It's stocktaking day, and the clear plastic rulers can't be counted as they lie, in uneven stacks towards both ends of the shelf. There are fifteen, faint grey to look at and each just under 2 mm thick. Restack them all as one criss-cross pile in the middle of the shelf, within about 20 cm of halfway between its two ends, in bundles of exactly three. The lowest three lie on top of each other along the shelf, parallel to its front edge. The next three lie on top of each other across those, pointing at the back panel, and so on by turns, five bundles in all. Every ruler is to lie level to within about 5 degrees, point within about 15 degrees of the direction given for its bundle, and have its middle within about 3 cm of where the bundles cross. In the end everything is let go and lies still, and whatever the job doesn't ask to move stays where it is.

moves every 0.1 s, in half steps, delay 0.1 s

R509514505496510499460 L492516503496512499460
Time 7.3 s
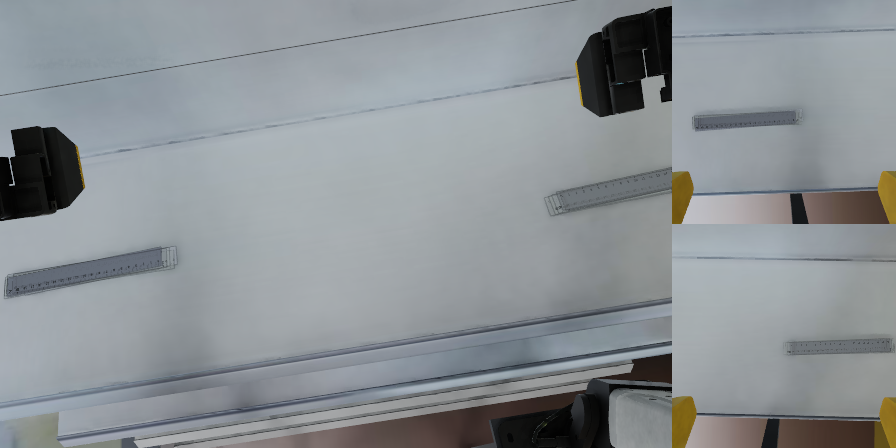C567 R560602326493588547599499516094 L425603306496588547599498512094

R521528509492522499460 L485530504492522499460
R532548514488536500473 L479550507488536498473
R540558519488546500491 L481562510486548500491
R544564518486552500500 L482564512488554500495
R546564516484556500500 L484562514490558501500
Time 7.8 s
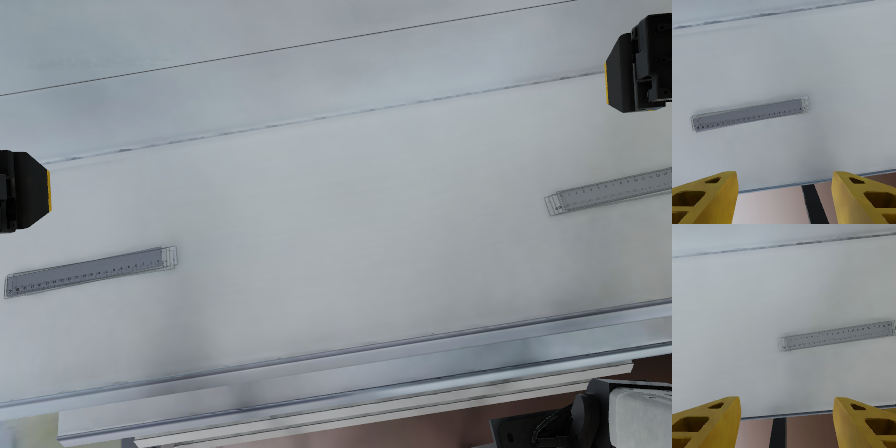C567 R563610327499591541600500502046 L420612306503592539600498498047

R546564516486556502500 L482560514492558503500
R544564516486558502500 L482562514492560503500
R543566513486558502500 L482564512491560505500
R541566513488558502500 L482564512493558505500
R541566513487558504500 L483566510493558507500
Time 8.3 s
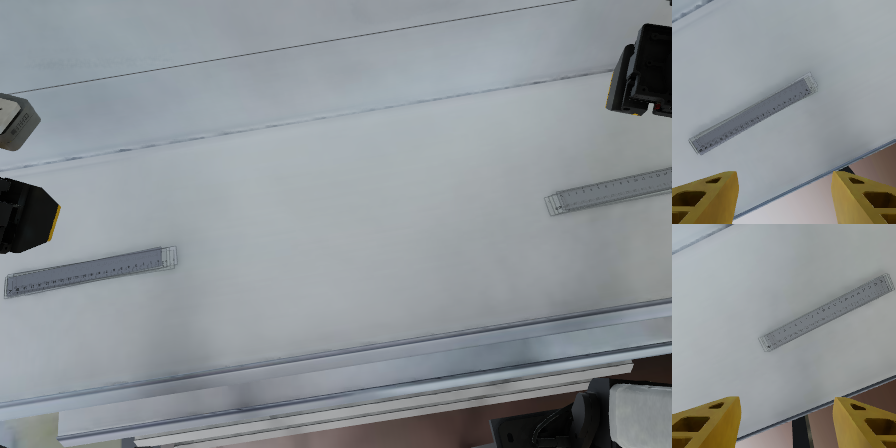C567 R570624330509595529595500470046 L416625308513596526594497466046

R541566511487558504500 L481566508493556507500
R539568513489558507500 L479566505491556509500
R537570511489556507500 L475568505491556511500
R535570510489556509500 L475570503490556513500
R533570510489556509500 L476570501490556513500
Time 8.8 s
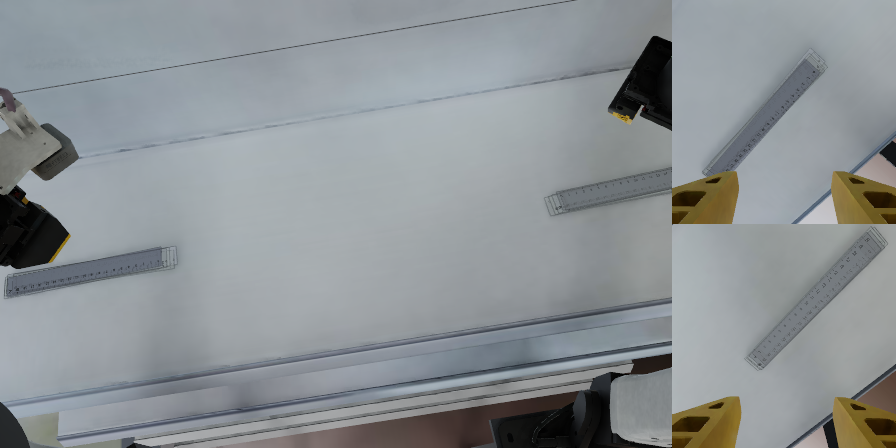C567 R576638333512598515580499440046 L413639310516598515577497437046

R531570510491556509500 L478570501490554513500
R527570509493556511500 L480572501490556513500
R525572507492556513500 L482572500490556515500
R523572509492556515500 L482572500490556515500
R519574506494556515500 L486570500490556515500
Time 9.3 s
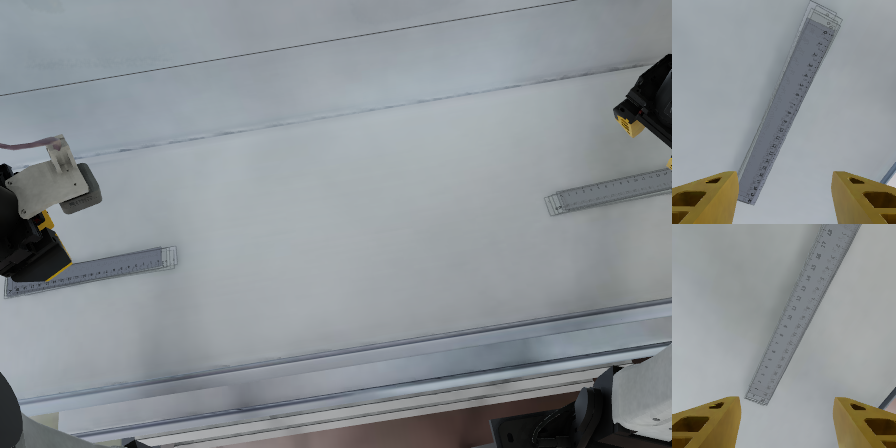C567 R582652335510599505556498417046 L408653310511599505554499416046

R515568506496552516500 L488566498492552513500
R508550503496540514500 L493550495493540509500
R505542505497534512500 L493542495493534509500
R503538504499528510500 L494538499495530507500
R503538504499526508500 L496538499495526507500
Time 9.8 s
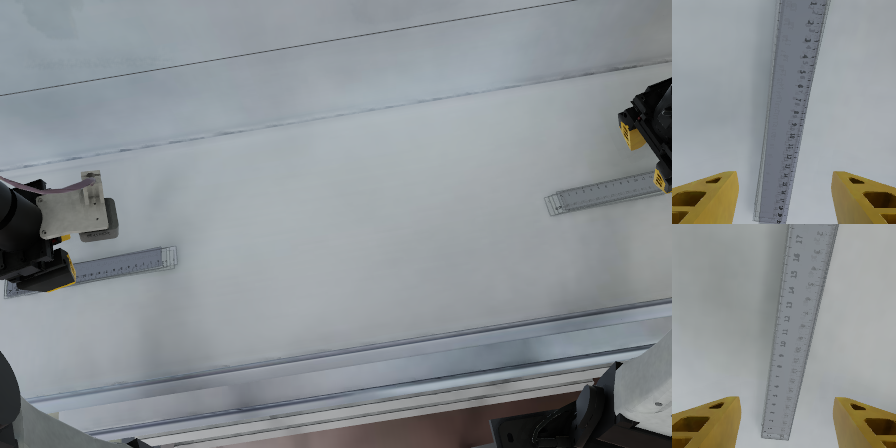C567 R585663336504600500533498405046 L405663310504600501530499405046

R504534501499522508500 L498534498495522505500
R504528501499518508500 L500526498496518503500
R502524500499514506500 L500524498498514502500
R502524500499508504500 L502524500498510500500
R502526500498506504500 L502526498498506500500
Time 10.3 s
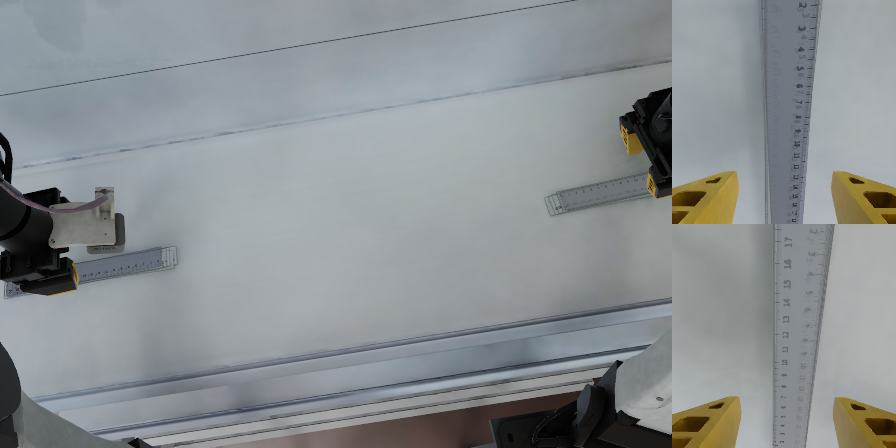C567 R586668337501600499523499403046 L405668310501600500520499402046

R502528498 L502526498
R502522498 L504520499
R502514498 L504514499
R502510500 L502510500
R502510500 L502510500
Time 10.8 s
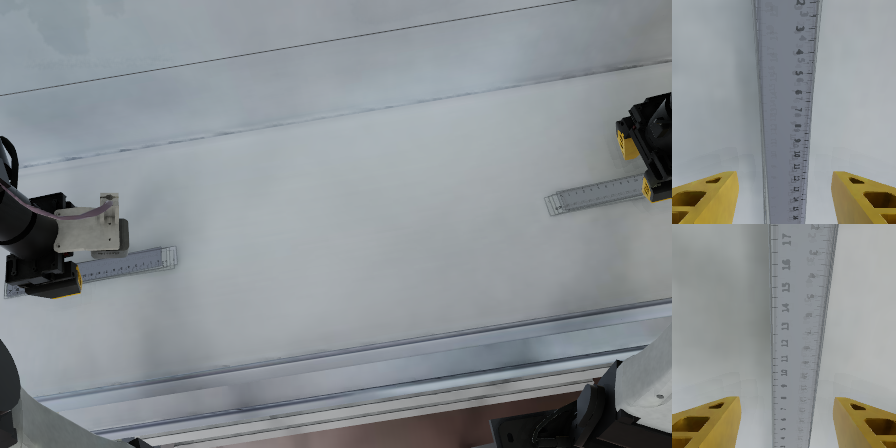C567 R586671337500600498522498402046 L405670310501600499519499402046

R502510500 L502510500
R502510500 L504508499
R502508498 L502504498
R500504498
hold
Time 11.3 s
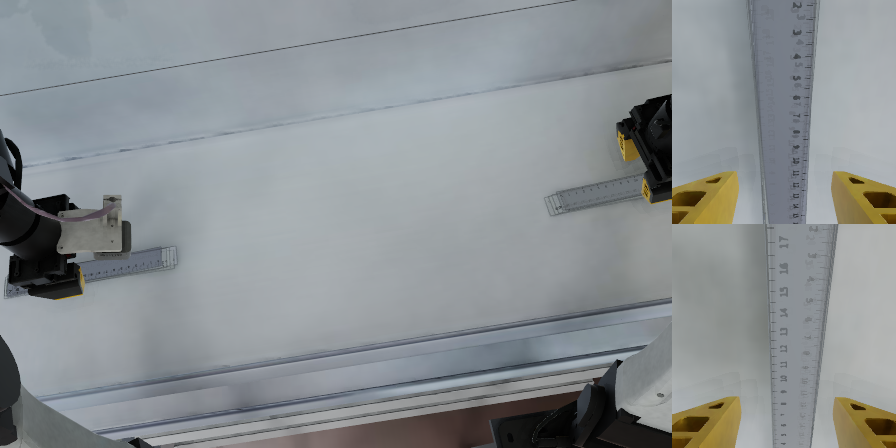C567 R586672337499600498521498402046 L405671310501600499518498402046

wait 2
L498510500
L498516500
L498520498498502500500
L499516496
L498514498
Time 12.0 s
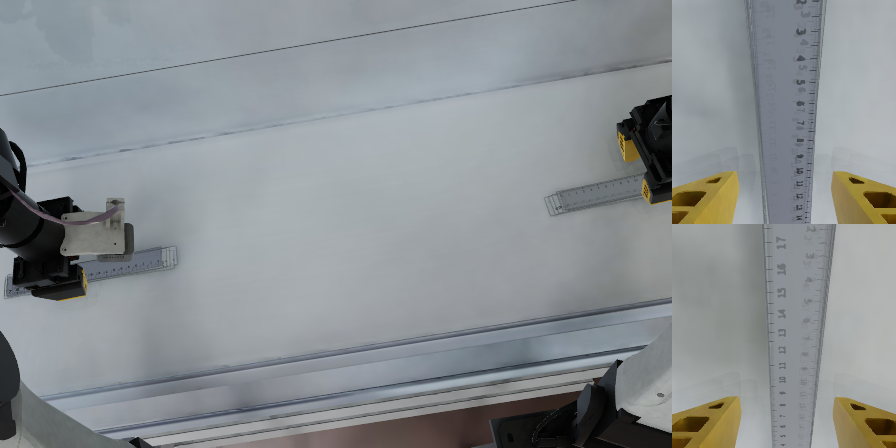C567 R586672336499600498520498402046 L405674310501600499517499402046

L498514498
L498514498
L501512496
L500508498
L498504498
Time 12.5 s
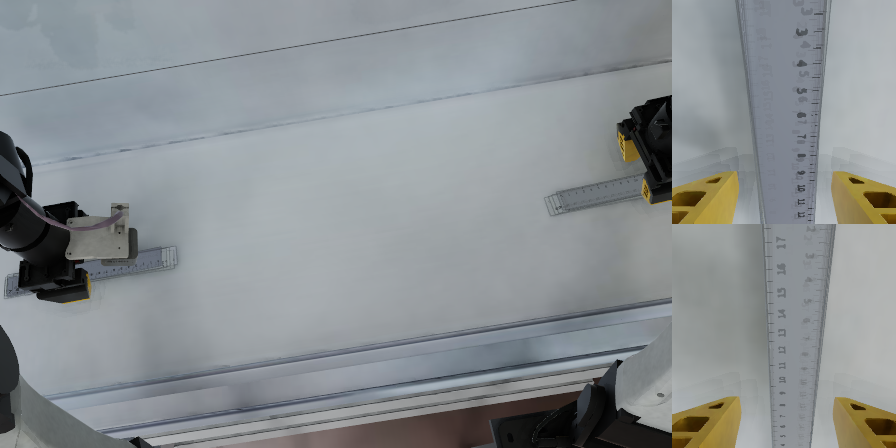C567 R586672336499600498520498402046 L405677310501600498517498401046

hold
hold
hold
L498500498500500500476
L498500498500500500476
L500500500500500500488
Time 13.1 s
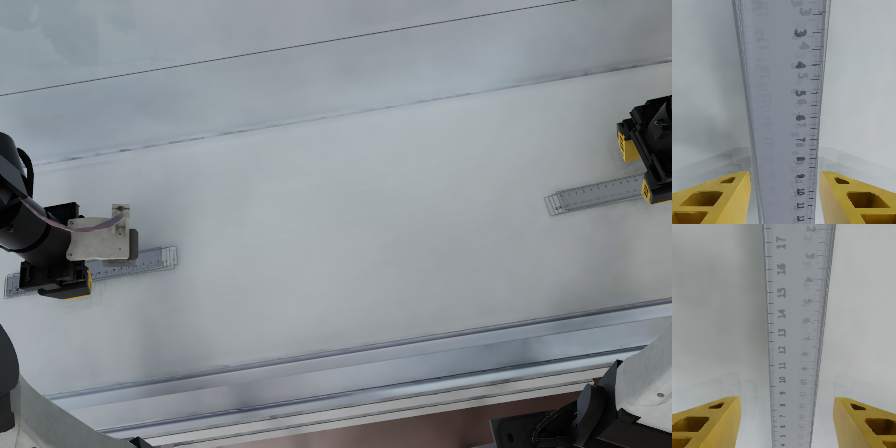C567 R586672336499600498520498402046 L405677310501600498516498401031

L500500500500500500495
L500500500500500500495
L500500500500500500495
L500500500500500500505
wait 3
L500496502
L500492502
L498484504
L498474504
L497460508
L494446513
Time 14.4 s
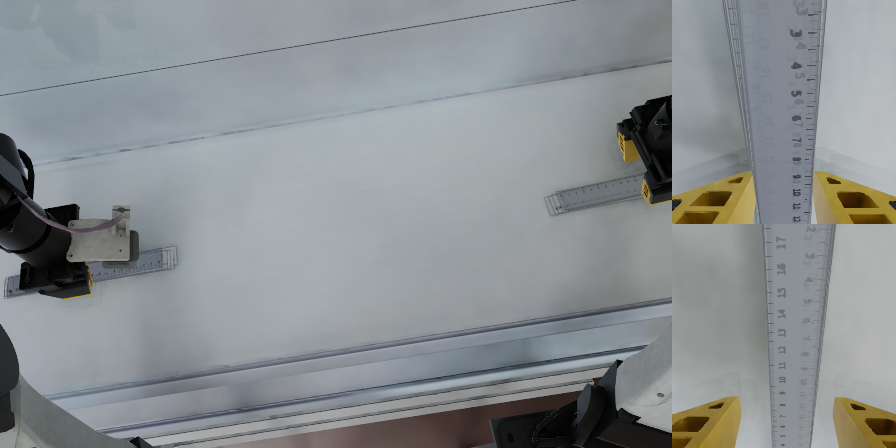C567 R586672336499600498520498402046 L405677309502600496516496401027

L501436522510500503500
L511430528511500505500
L536430531511498505500
L558432538513498506500
L560440536513496506500
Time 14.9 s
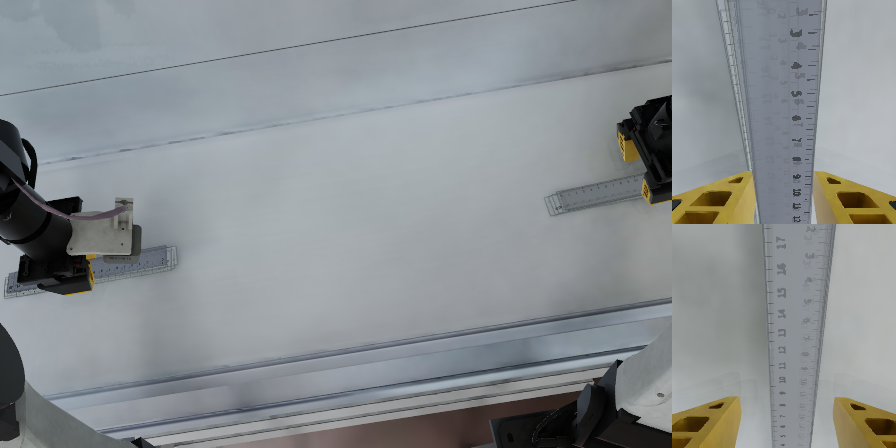C567 R586672336499600498520498402046 L410671309503600493514493401027

L564446534513492506500
L571452531512492503500
L579456530512492503500
L557460525510490503500
L558462523510488501500
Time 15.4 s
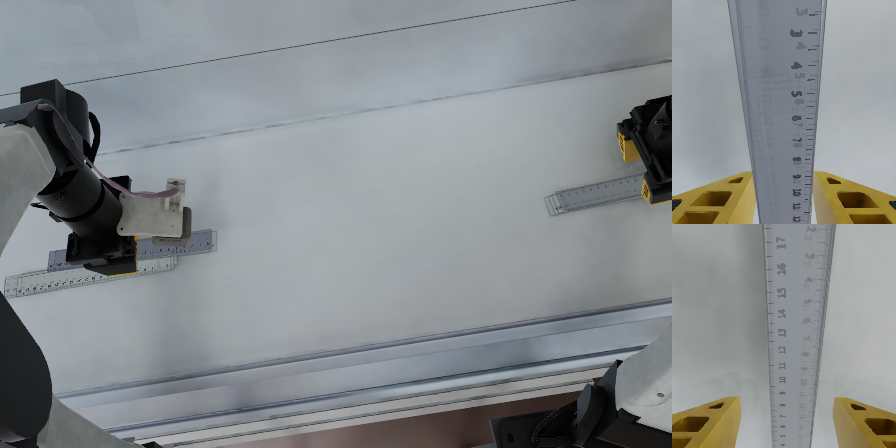C567 R586672336499600498520498402046 L426667313501600494511494401027

L565464524510490501500
L581462530512492502500
L563462528512490502500
L561464530512488502500
L567466531512490500500
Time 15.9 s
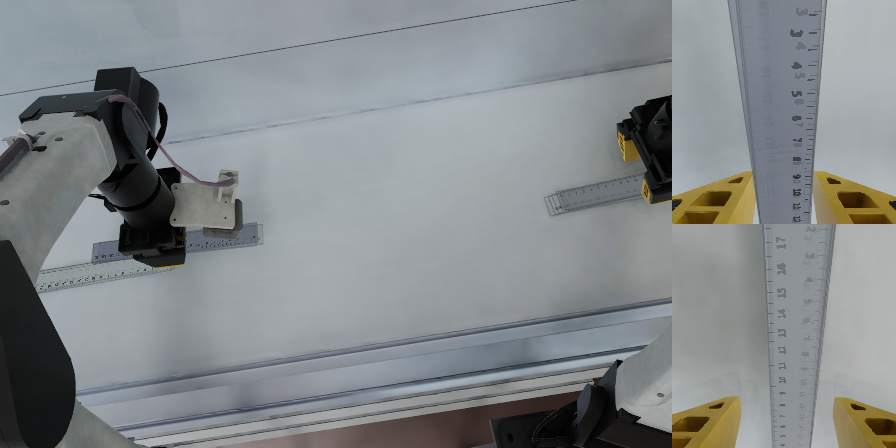C567 R586672336499600498520498402046 L440666315500600494511494401027

L581470532512490500500
L563474528508492499500
L565480526506490499500
L571486527504490499500
L585490527504490499500
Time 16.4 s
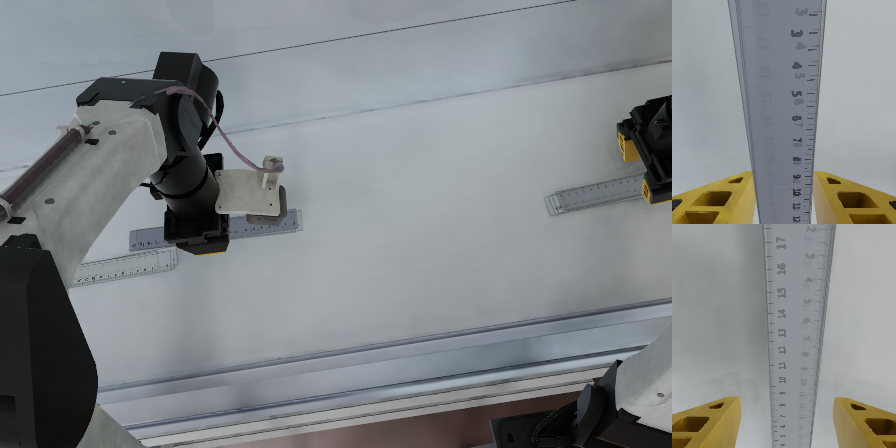C567 R586672336499600498520498402046 L453664318499600497511497401027

L565488524504490499500
L565490524504490499500
L571492525504492497500
L585496527506492497500
L568494523504492497500
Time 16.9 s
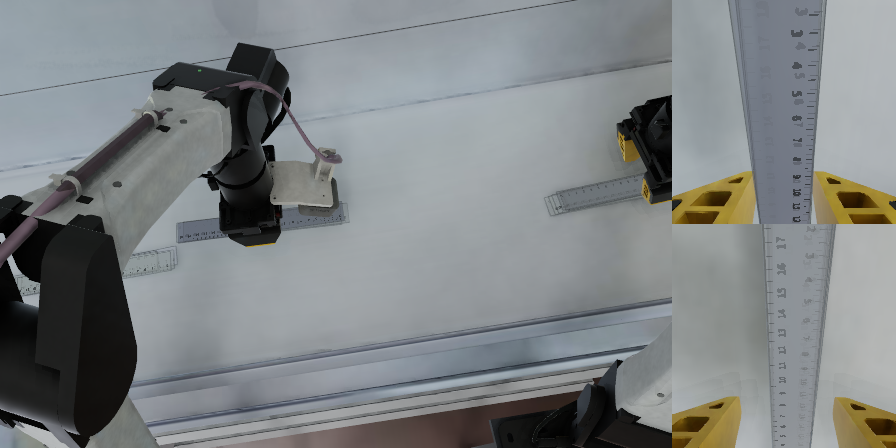C567 R586672336499600498520498402046 L467666321498600496511497401027

L568498523504490497500
L571502525504492497500
L576506524504492497500
L564504520504494497500
L552504523506492497500
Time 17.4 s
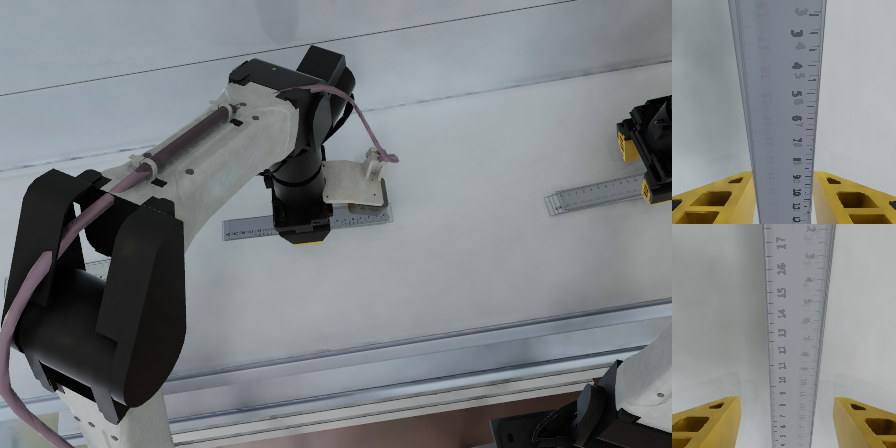C567 R586672336499600498520498402046 L481670323497600495511496401027

L543502524507492495500
L539504523507494495500
L536502521506494497500
L532498520507494495500
L528498520507496495500
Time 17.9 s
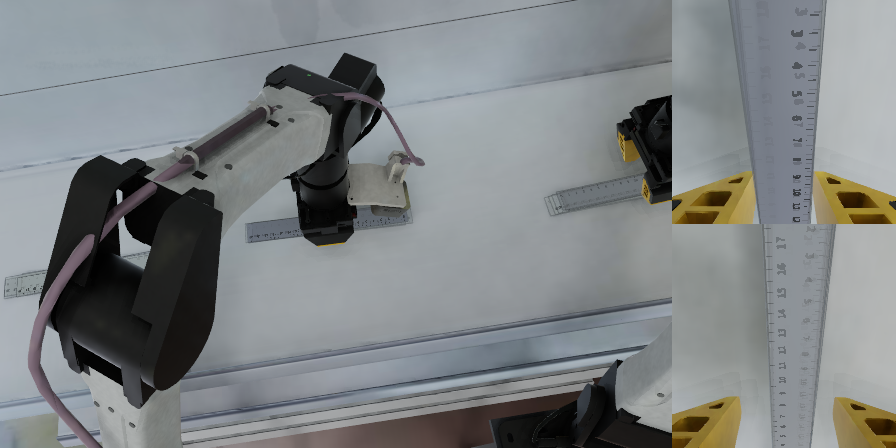C567 R586672336499600498520498402046 L486674324497600495512496401027

L522498519507496495500
L520502517504496497500
L520504515504496497500
L518500514504496497500
L516492514504496497500
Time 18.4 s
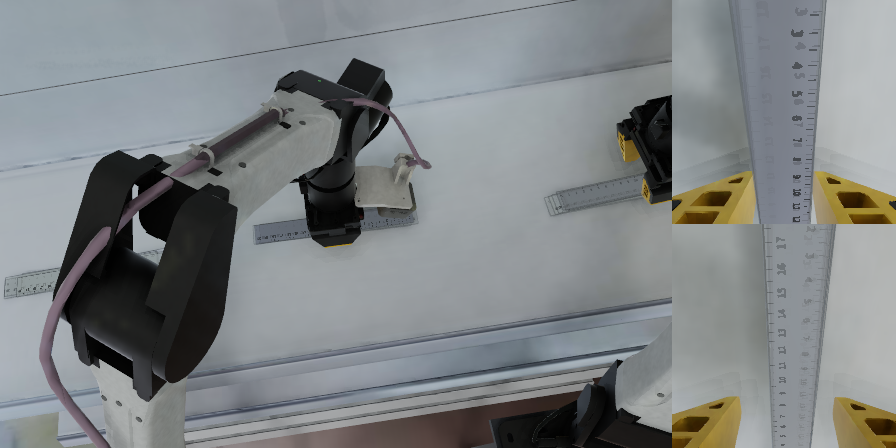C567 R586672336499600498520498402046 L488677324497600496513496401027

L515490512504496497500
L514488514504498497500
L514488514504498497500
L514488514504498497500
L513490512504498497500
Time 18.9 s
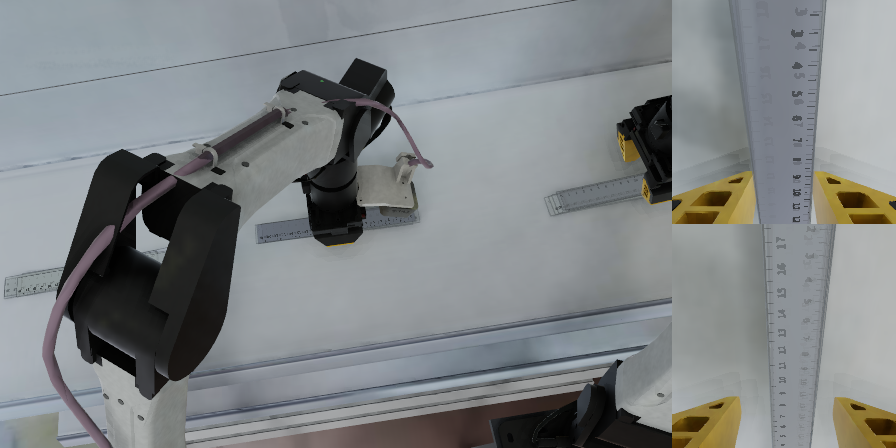C567 R586672336499600498520498402046 L489677325498600497513497401027

L507494505
L504496502
L504496502
L504496502
hold
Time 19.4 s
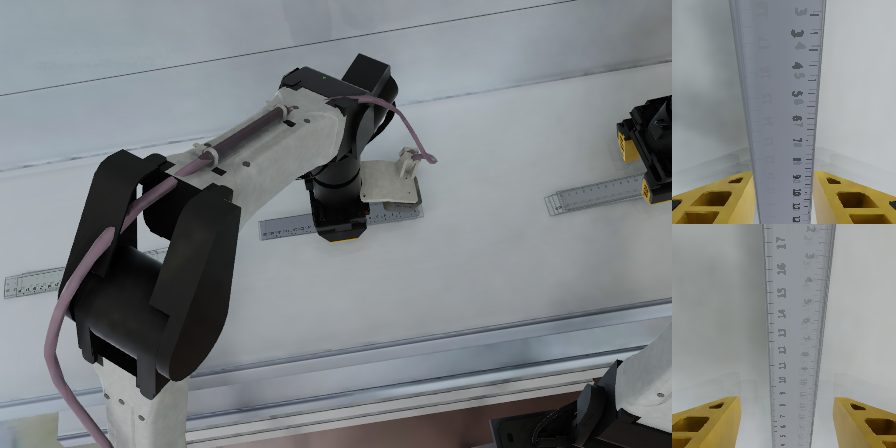C567 R586672336499600498520498402046 L490676326498600498514498401027

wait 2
R502508498 L502504500
R504514497 L502510500
R507518493 L502512500
R507518491 L499514496
R505518493 L497518494
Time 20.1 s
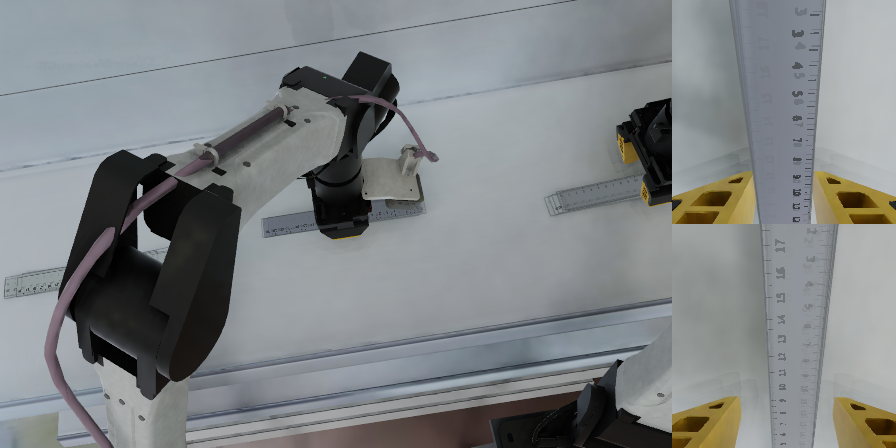C567 R587673336499600499520499402046 L491676327499600500514500401027

R503522494 L497522492
R502520496 L495522489
R501518494 L494522487494500501500
R501518494 L492520485494500503500
R501518494 L492520485494500503500
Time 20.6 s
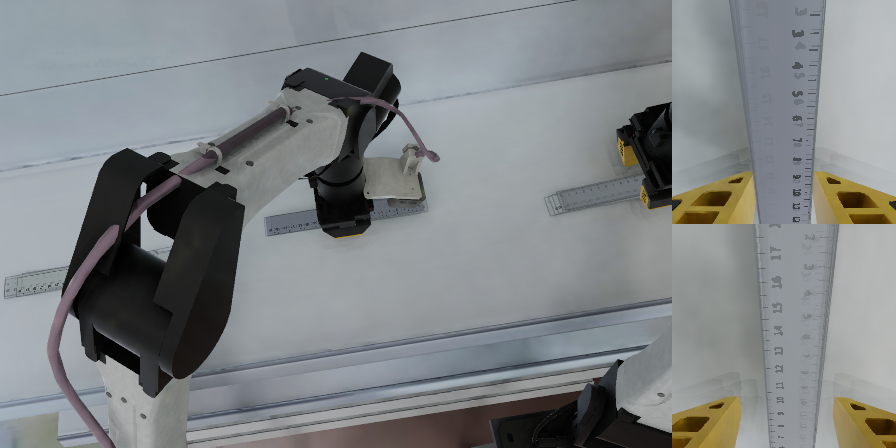C567 R587675336500600500519500402046 L491677328500600501514501401027

R501516494 L492518485494500503500
R501514494 L492518485494500503500
R501512494 L492516487
R501512496 L492516487
R501512496 L492514487
R501510496 L493512489
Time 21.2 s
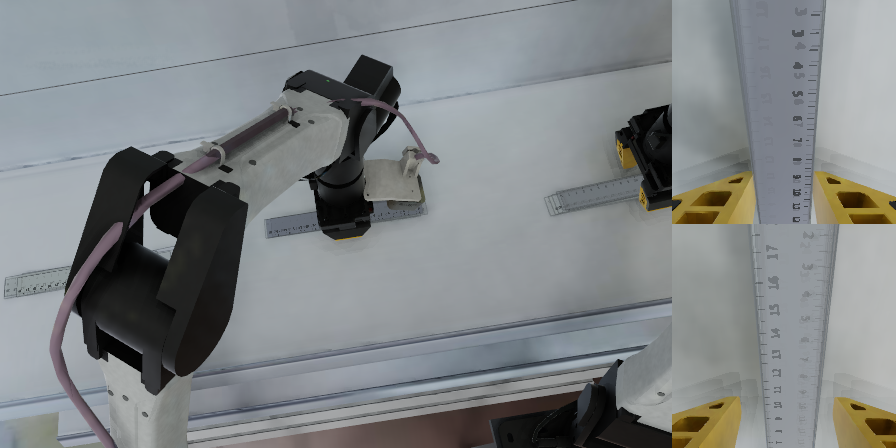C567 R587676336499600499520499402046 L491678327500600499514499401027

R502506498 L495506493
L496502498
hold
hold
hold
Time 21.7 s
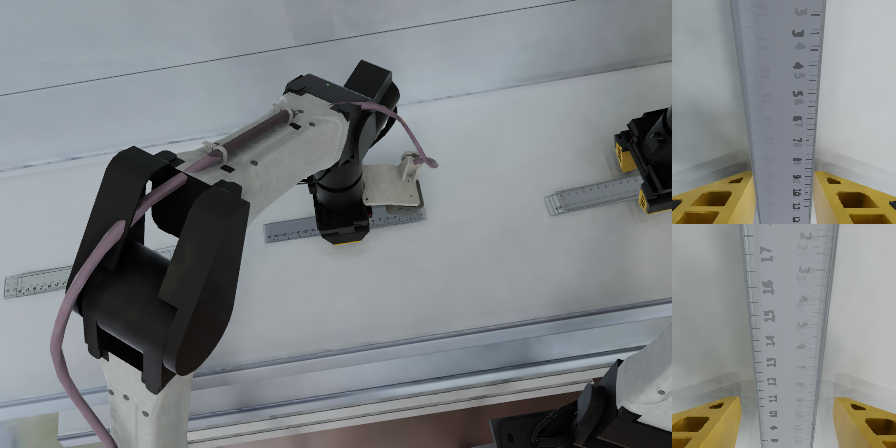C567 R587677336499600498520498402046 L491679326499600498514498401027

hold
R500500500500502500476 L498502500500500500519
R500500500500502500476 L498500500500500500519
R500500500500502500489 L498500502502500500512
R500500500500500500495 L500500500500500500500
R500500500500500500495 L500500500
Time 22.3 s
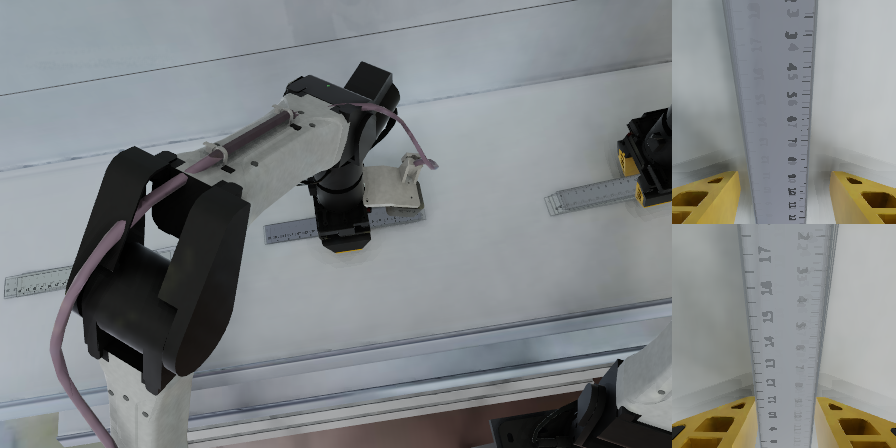C567 R587677336499600498520498402027 L491679326500600497514497401045

R500500500500500500495
R500500500500500500505
R500496502 L502492502
R502492502 L501484504
R502484502 L503470504
R501474504 L505456509
R503460506 L502450516506500497500
R505446511 L501444522511500495500
R496436520508500497500 L486442516511500495500
R485430522511500495500 L472434517513500494500
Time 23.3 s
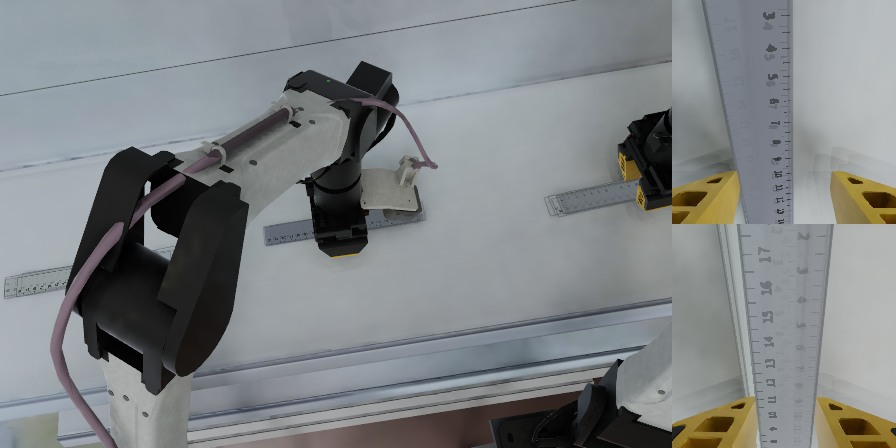C567 R586675333497600493520494402027 L489678323497600492514493401045

R459430521513488496500 L448430516513500494500
R437430520515474496500 L431434503511500495500
R441438519515474496500 L442450499508502497500
R436448512512470498500 L440458496508504497500
R427458503510464499500 L434462494508504497500
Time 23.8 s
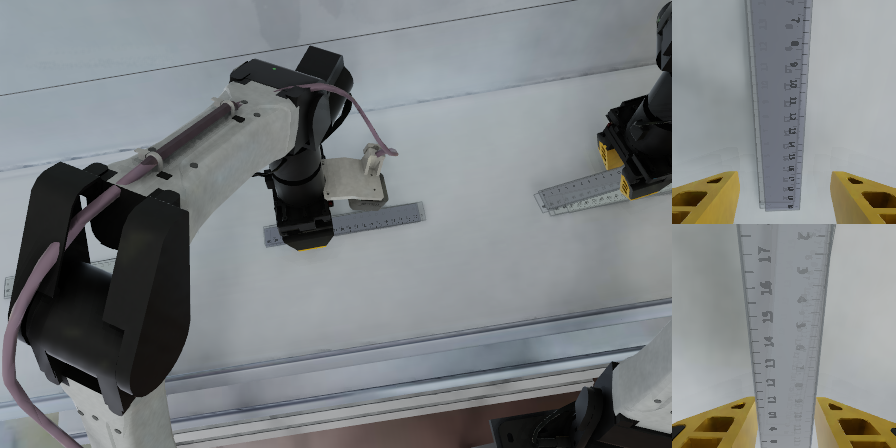C567 R578668334498600495530496405027 L479671323499600494517495402045

R432464497506466499500 L440462496508504497500
R426468493506464499500 L436460500510504497500
R423470490504462499500 L434462498510506497500
R429472491504464499500 L440466498510504497500
R427472491506462501500 L437468500510504497500
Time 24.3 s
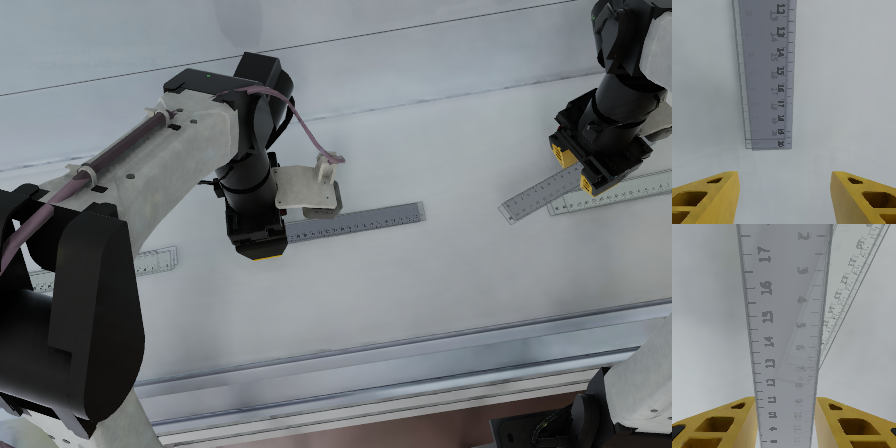C567 R563666334499600496551497414027 L465669320499600493518493402045

R425474488506462501500 L432470499510506499500
R431474489506464501500 L439472500510506499500
R427476489504464501500 L436472500512506500500
R423476488504462501500 L432472499512506500500
R431476491506464501500 L437474500510504499500
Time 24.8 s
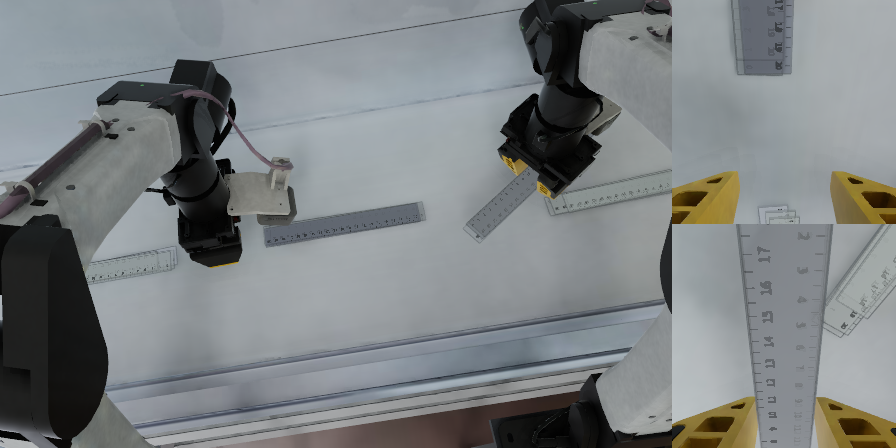C567 R549665333500600496569497428027 L452668317500600493519493402045

R426476495506462501500 L433474502510506501500
R422478496506460501500 L430478499510506501500
R428478499506464501500 L436478498510506501500
R425480505508464503500 L434478498512506502500
R421484506506462503500 L430480499512506502500
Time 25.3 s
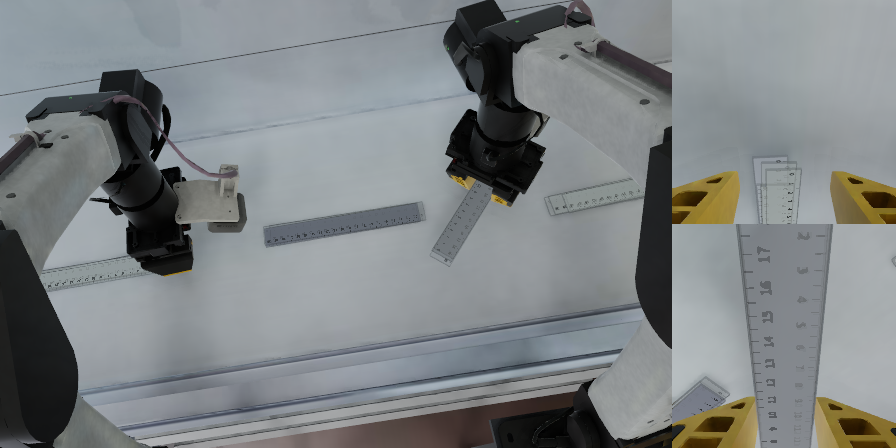C567 R534664330501600497585498447027 L438668315501600493520493402045

R427486505504464501500 L436480500510506501500
R421488504506462503500 L432484497510506503500
R417488504506460503500 L430486497510508503500
R425488505506464503500 L436486496510506503500
R419490506506462503500 L434490496508506503500
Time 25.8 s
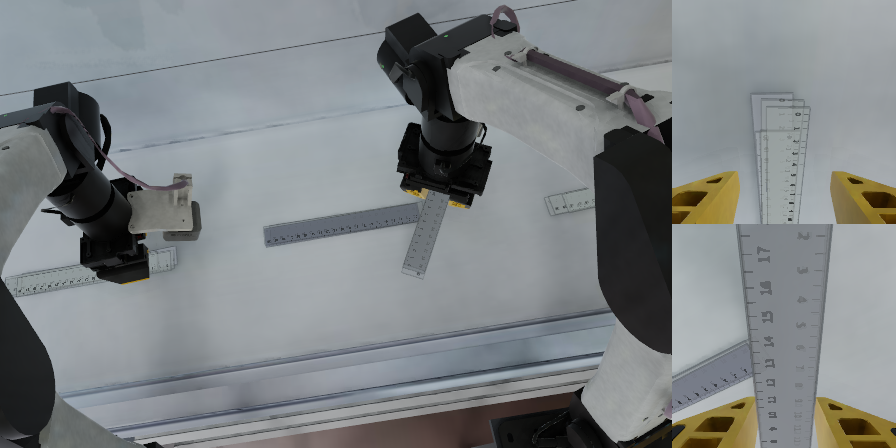C567 R520665328501600497595498468027 L425669313502600495521494402045

R415492505506460503500 L432496495508506503500
R423492504506464503500 L438496496508506503500
R423496502504462502500 L448504495504506502500
R425498505504464502500 L458508497502508502500
R425500503504464502500 L460512497502506502500
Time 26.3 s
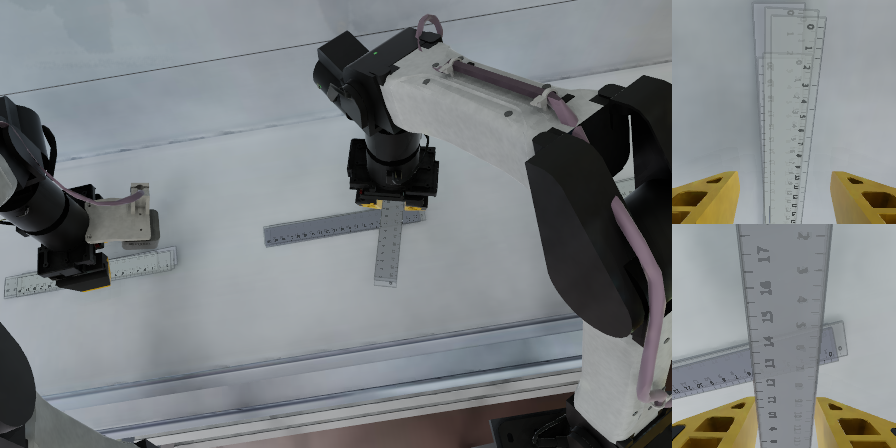C567 R505668328502600497599498490027 L413670312502600498521497402045

R447494501504474502500 L472506498
R455494502506478503500 L478504499
R459496507505480505500 L482506500
R457500505506478503500 L480508499
R459500505506480503500 L480508497
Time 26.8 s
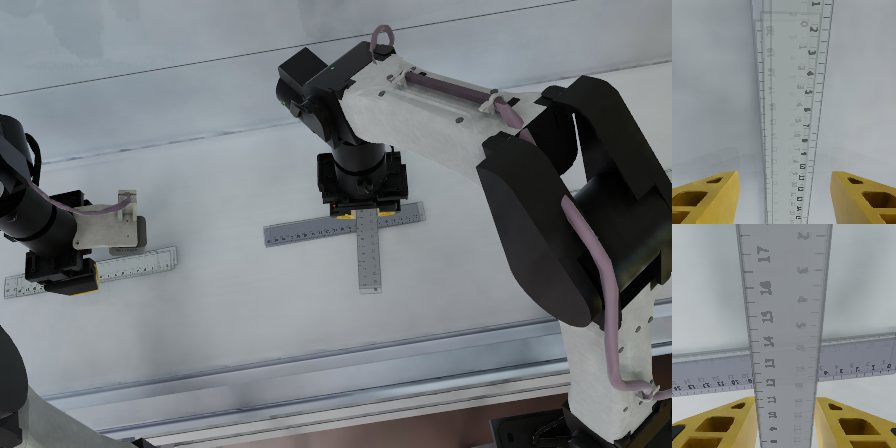C567 R498671326503600496600498504027 L409672311502600498519498402045

R461494507505482505500 L484506498
R466494512507488505500 L486506498
R470496512507492505500 L488506500
R472498511505494505500 L488508500
R473500507505494505500 L490508501
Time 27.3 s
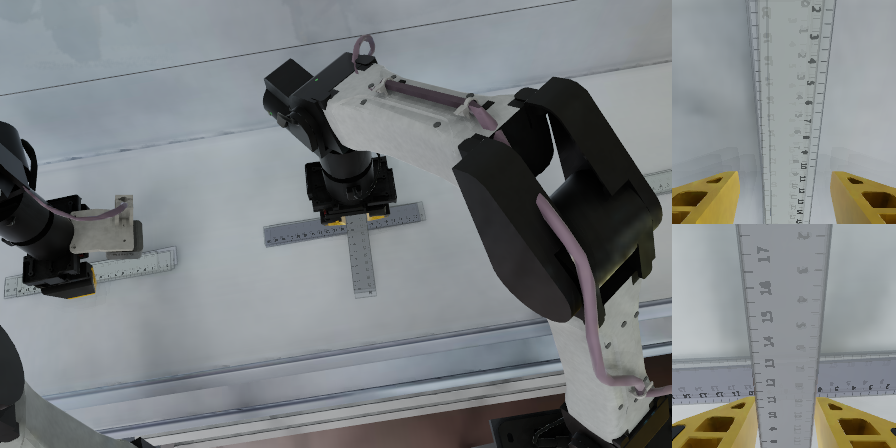C567 R495674326503600496599498510027 L408674311502600498519498402045

R475496509505494505500 L490506499
R477492505506494503500 L492502499
R481490504504496502500 L492498501
R481488506504496502500 L492498501
R483488506504496502500 L492496501
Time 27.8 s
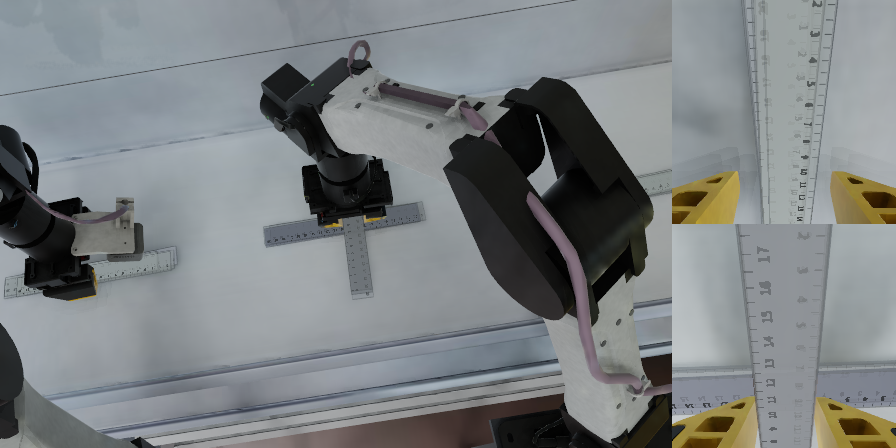C567 R494675326502600497599498511027 L407675311502600498519498402045

R483486508506496503500 L492496501
R485486506504496502500 L492498501
R491490505 L494498503
R498494504 L496498503
L498498502
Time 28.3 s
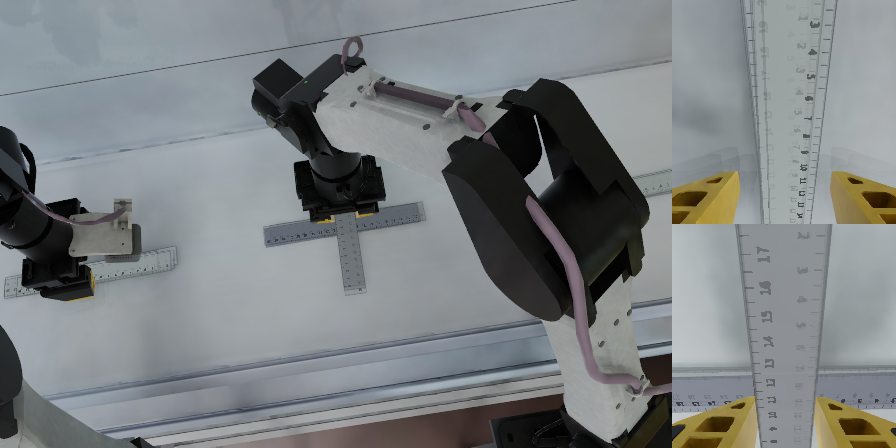C567 R491674327500600499599500512027 L407675310501600498519498402045

L498496504
L498498504
L498498504
L499498504
L499498504
L499498504
L499498504
L499498504
R497506496 L496502501
R495510491 L496506501500504500500
R494514487 L494510499
R496516485 L494510497500506500500
R500520488 L496510498
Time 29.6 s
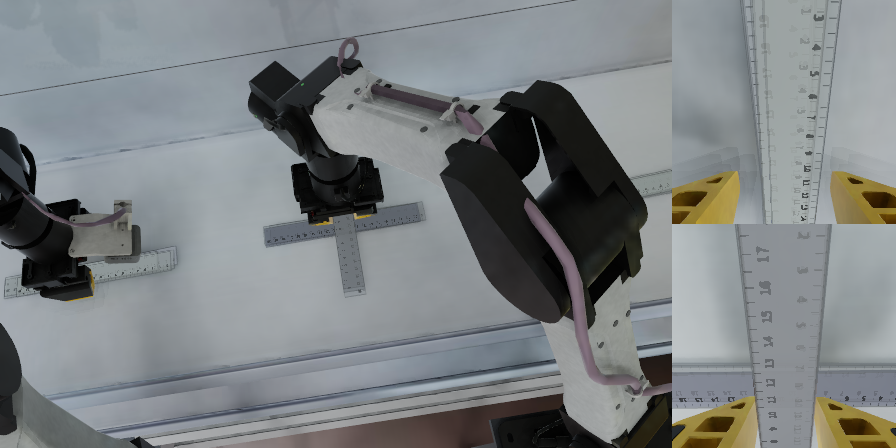C567 R490674326501600499599499514027 L406676311501600499517498402045

R503524488 L499514494
R507526489 L503514492
R510526487 L505514489
R510522487 L506512487
R510520487 L506512487
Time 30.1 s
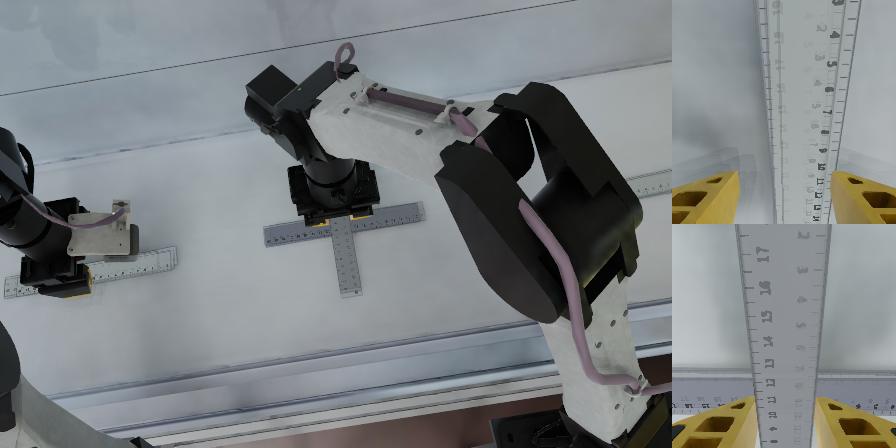C567 R489675327500600500599500515027 L405677312500600500516500401045

R510518487 L506512485
R510518487 L506510485
R510518487 L506510487
R507512489 L505506491
R503506494 L502504496
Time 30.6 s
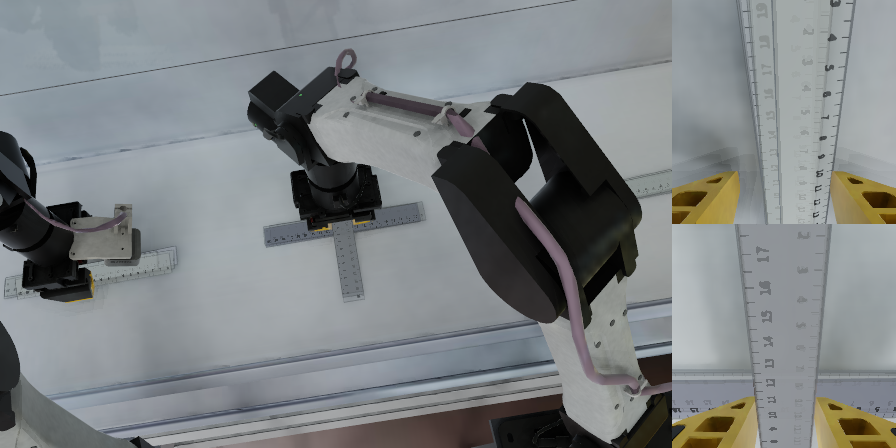C567 R490677325501600499599499514027 L405678311501600499516499401045

hold
hold
hold
hold
hold
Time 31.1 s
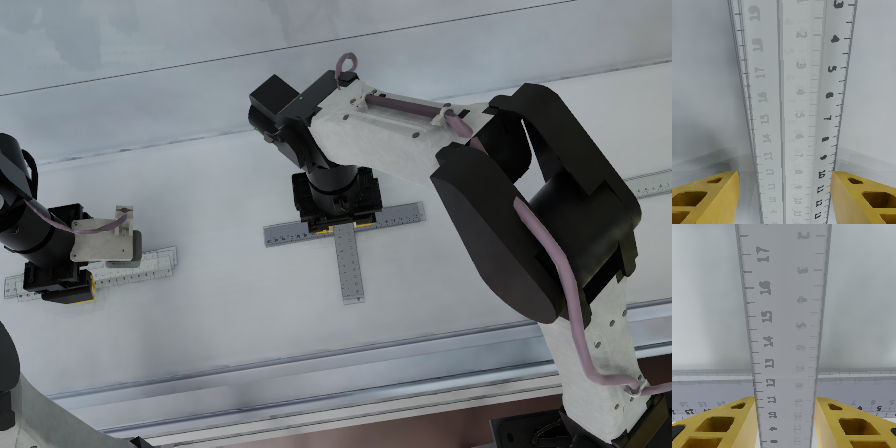C567 R490677325501600498599499513027 L405678310501600498516498401045

hold
hold
hold
hold
R500500500500500500519 L500492500
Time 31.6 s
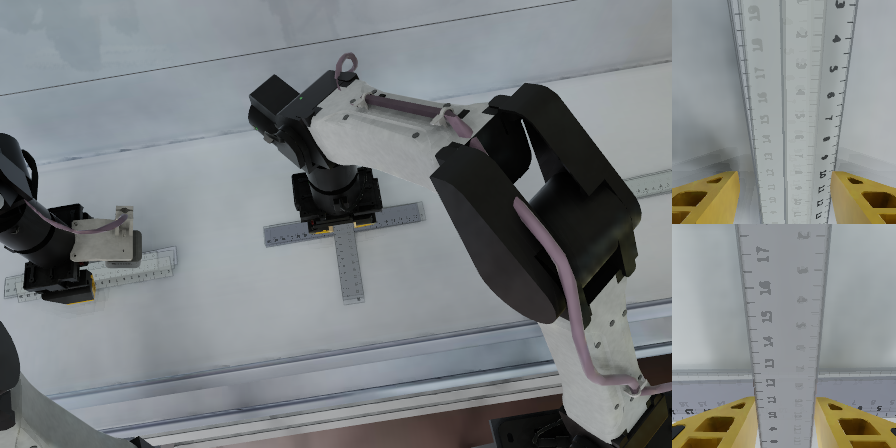C567 R490677325501600498599499513027 L405678310501600498516498401045

R500500500500500500519 L500486500
R500500500500500500512 L500482500
L498476504
L497470506
L495466509
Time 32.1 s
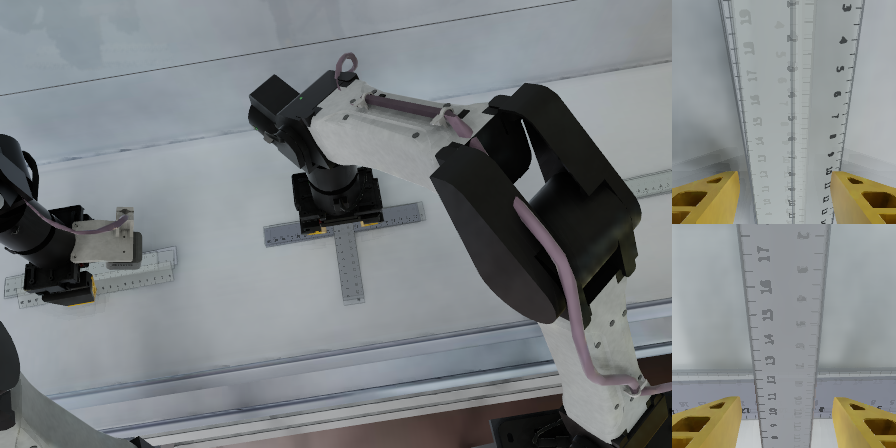C567 R490677325501600498599499513046 L406678309502600497516496401045

L492466515507500505500
L490468517509500505500
L490468517509500505500
L492468517509500505500
L492468517509500505500
L492468517509500505500
L492472515507500505500
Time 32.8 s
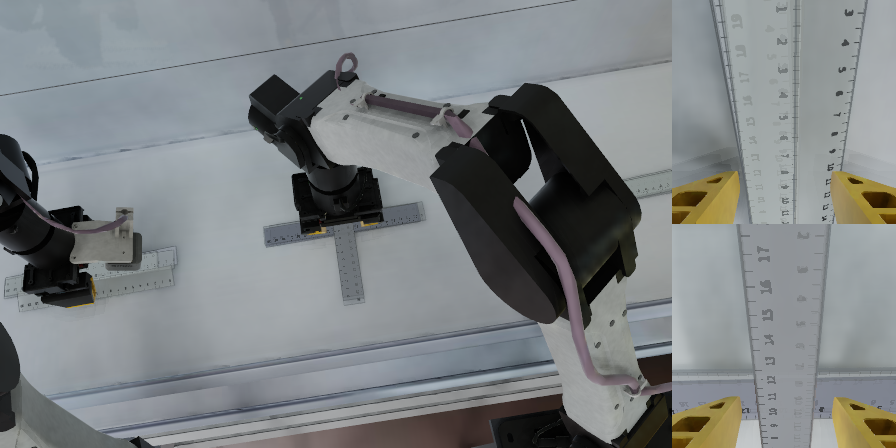C567 R490677325501600498599499513046 L406677309502600497516496401045

L495480511
L498492504
hold
hold
hold
L503500494500500500532
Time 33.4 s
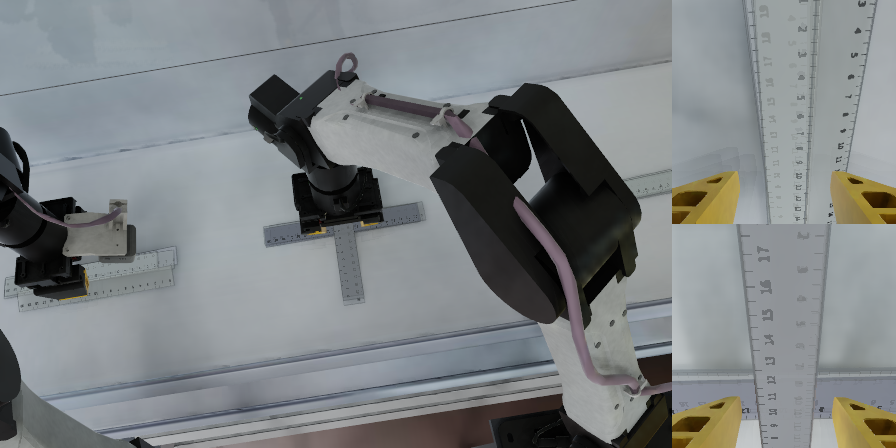C567 R490677325501600498599499513046 L405674311500600499516499401045

L503502488500500500532
L506504483500500500516
L509510475
L509522473
L507530479
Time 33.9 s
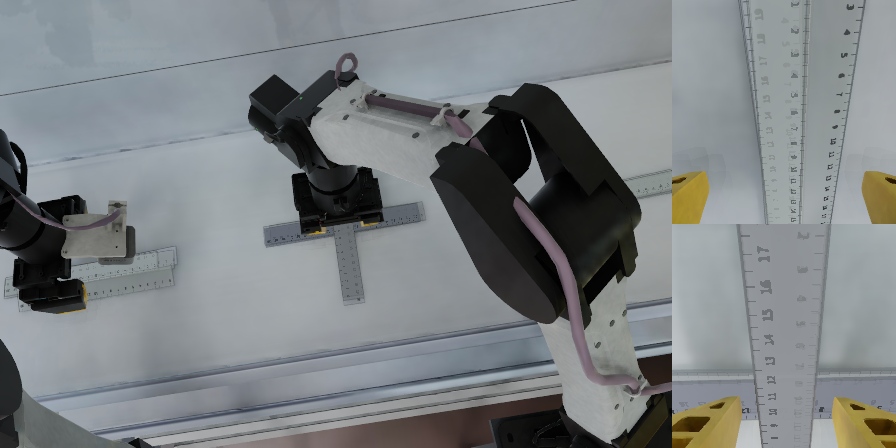C567 R490677325501600498599499513046 L406673310500600500516500401077

L504534484
L504530484494500497500
L506534483495500495500
L506538483495500495500
L506538481493500495500
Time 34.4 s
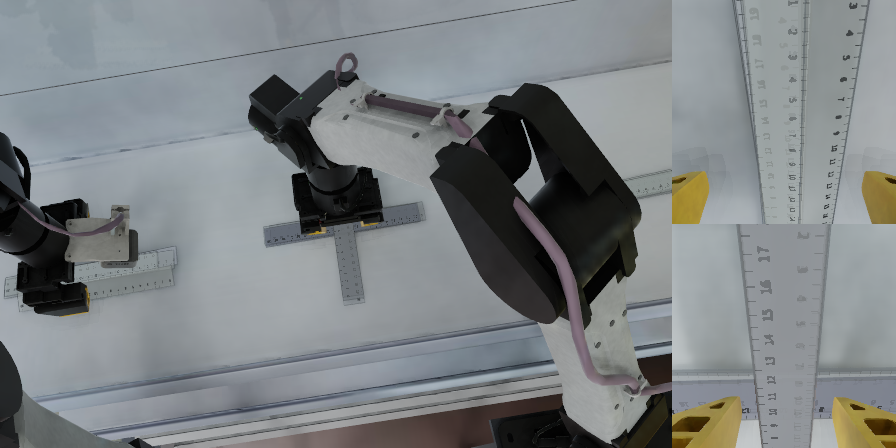C567 R490677325501600498599499513046 L405675310499600502516502401077

L508536481491500495500
L508536481491500495500
L508536481491500495500
L508536481491500495500
L508536481491500495500
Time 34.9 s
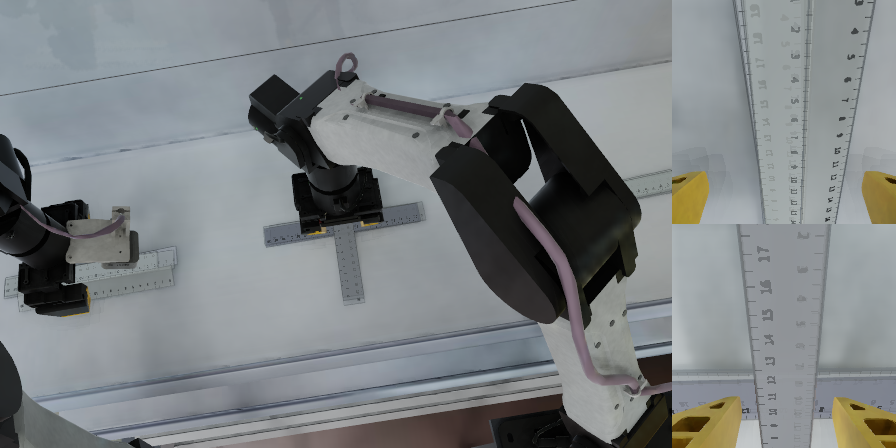C567 R490677325501600498599499513046 L405675310498600503516503401077

L509536479491500495500
L508528481493500495500
L503514490
L500506498
hold
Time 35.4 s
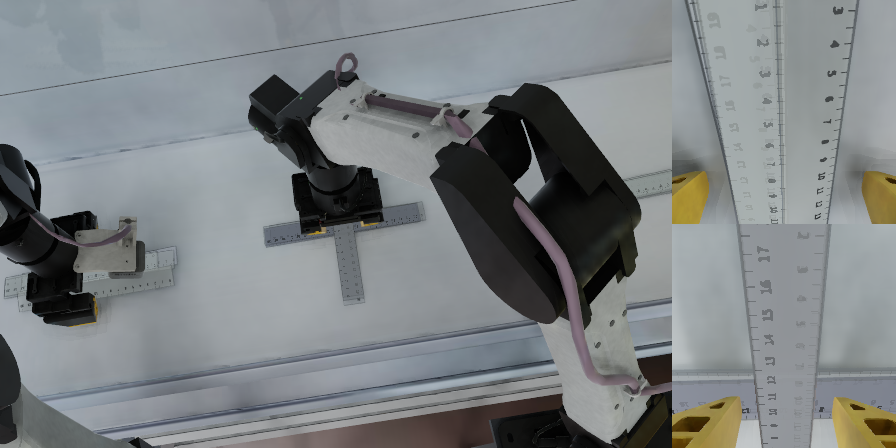C567 R490677325501600498599499513046 L406679307500600499516499401077

hold
hold
hold
hold
L500500500500500500460
L500500500500500500460
